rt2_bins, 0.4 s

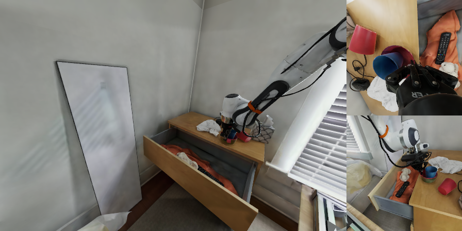R 527 -234 37, 0 -27 -96, -5 96 -26, 5. Camera 245 522 461, 72 -60 -36, -62 -78 8

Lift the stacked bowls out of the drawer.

0 128 128 128 128 128 128 207
